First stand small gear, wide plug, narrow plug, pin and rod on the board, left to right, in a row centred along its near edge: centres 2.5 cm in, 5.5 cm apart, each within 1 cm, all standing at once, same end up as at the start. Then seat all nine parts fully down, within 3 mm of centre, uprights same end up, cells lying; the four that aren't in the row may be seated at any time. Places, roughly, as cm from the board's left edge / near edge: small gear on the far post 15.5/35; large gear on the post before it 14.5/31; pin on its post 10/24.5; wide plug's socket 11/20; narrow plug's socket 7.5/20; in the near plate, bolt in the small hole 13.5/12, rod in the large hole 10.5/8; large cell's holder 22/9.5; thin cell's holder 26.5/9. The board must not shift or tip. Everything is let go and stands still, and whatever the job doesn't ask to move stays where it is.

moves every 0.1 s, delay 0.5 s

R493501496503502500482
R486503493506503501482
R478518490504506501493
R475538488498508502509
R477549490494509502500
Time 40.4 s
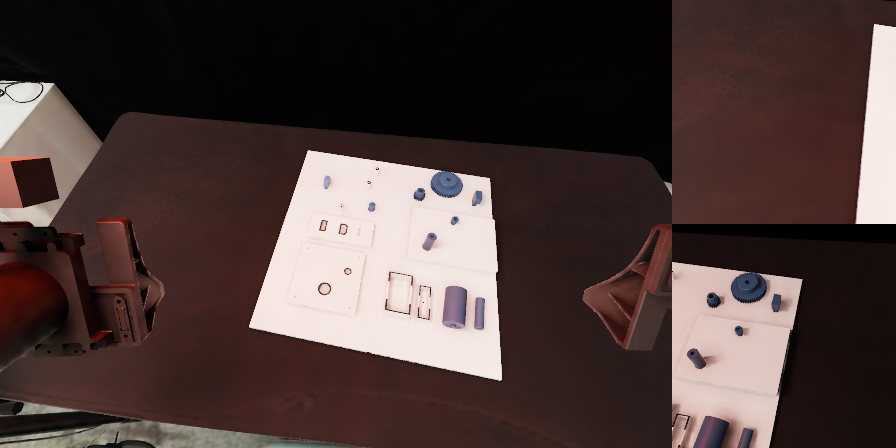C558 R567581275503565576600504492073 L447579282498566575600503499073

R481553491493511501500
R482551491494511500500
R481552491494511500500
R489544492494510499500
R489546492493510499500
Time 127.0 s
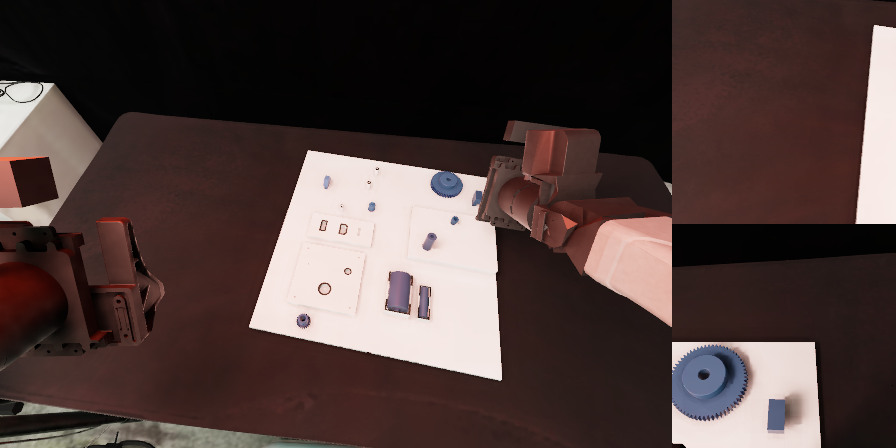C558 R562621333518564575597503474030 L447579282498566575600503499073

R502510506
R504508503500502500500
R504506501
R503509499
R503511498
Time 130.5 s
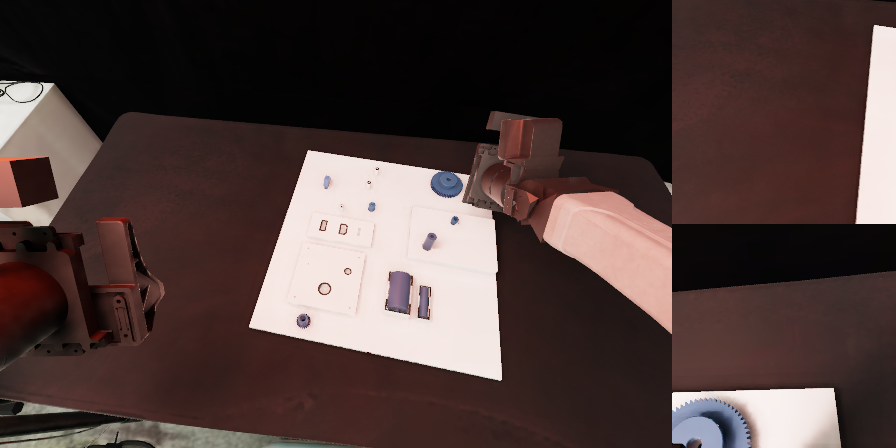C558 R562628343521563575596503471030 L447579282498566575600503499073

R484448467507499501500
R487452476507499501500
R487455476507499501500
R488460470506500501500
R486463463506500501500
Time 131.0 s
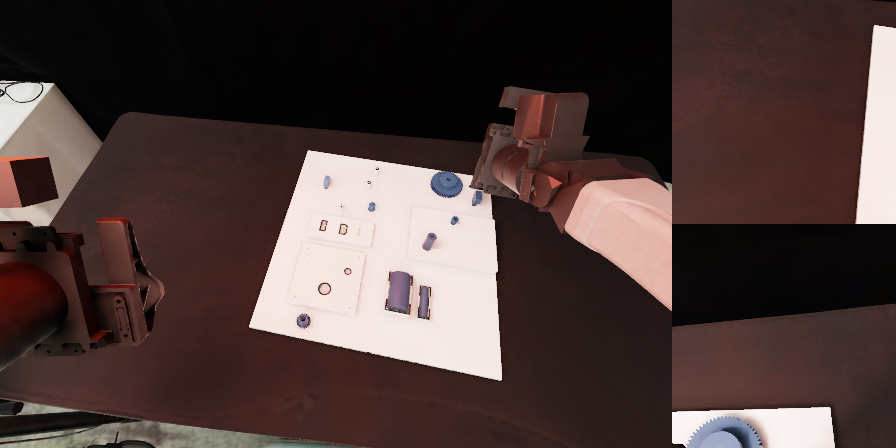C558 R560616340520560577596505472030 L447579282498566575600503499073

R489464475507500502500
R492480483504501501500
R496497487501502501500
R497507486499502500500
R497507491499501500500
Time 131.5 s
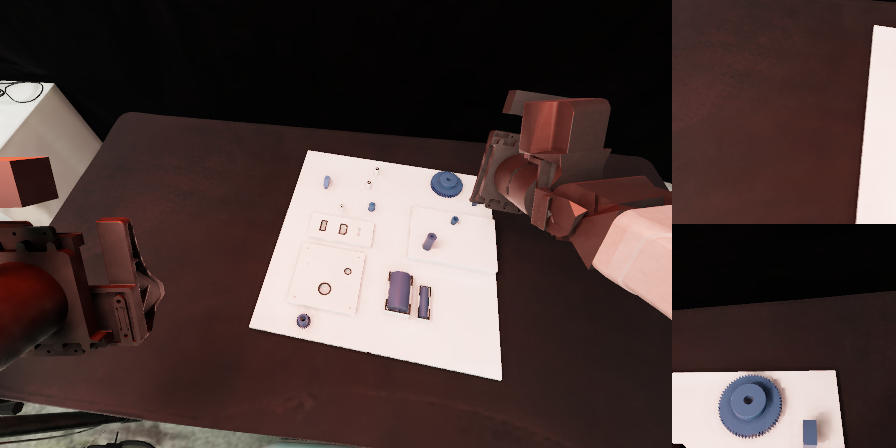C558 R554608327518559578596505474030 L447579282498566575600503499073

R498502497501501500500
R500502500501501500500
R501506499
R500508499499501500500
R500509499498500500500
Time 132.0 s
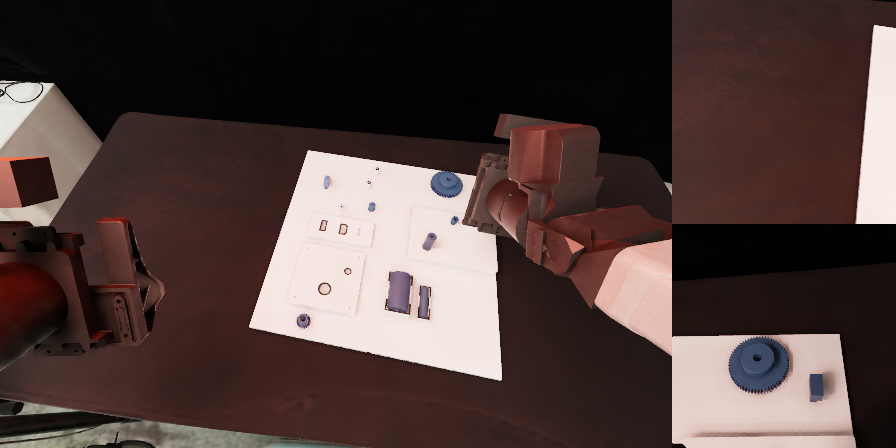C558 R551612321519562576596504473030 L447579282498566575600503499073

R499507499498500500500
R499506499
R499506499499500500500
R499505499
R499503500
